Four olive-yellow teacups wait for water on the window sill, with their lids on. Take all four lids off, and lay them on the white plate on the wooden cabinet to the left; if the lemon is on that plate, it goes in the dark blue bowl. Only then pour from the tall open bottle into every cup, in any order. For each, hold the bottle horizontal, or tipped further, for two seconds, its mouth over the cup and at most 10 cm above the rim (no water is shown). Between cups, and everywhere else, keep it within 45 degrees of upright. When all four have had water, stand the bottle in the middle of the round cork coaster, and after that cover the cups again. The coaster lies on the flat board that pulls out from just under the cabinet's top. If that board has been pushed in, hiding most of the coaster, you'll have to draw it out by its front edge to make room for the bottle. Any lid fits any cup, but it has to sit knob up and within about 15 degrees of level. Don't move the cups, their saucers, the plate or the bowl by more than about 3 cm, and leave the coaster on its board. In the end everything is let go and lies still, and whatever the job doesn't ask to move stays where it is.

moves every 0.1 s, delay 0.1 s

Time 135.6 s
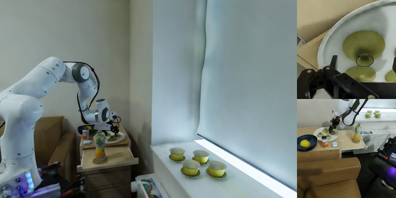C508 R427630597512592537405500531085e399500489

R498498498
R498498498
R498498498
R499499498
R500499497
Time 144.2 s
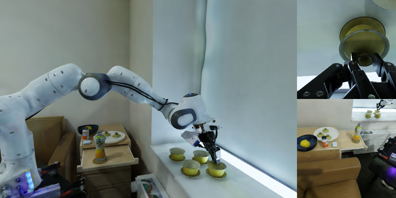C508 R586611451538592506485500599028e449516432

R502502500
hold
hold
hold
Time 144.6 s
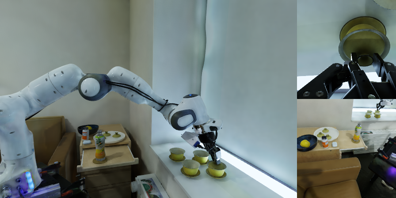C508 R586611451538592506485500599028e449517432

hold
hold
R501498500500500500540
R501498500500500500540
R501498500500500500540
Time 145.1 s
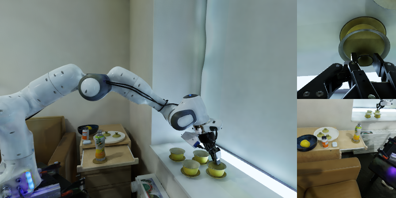C508 R586611451538592506485500599032e449517432

R500499500500500500540
R499494500500500501540
R499488500500500501532
R492480506500499501524
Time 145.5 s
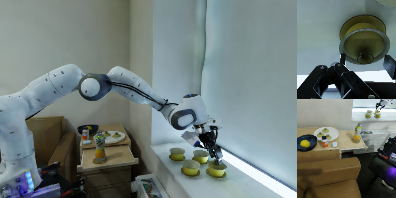C508 R587610451539592506485500599066e449516432

R484474511500498502515
R464476527499496502506
R445481541499494503500
R425489555498491504500
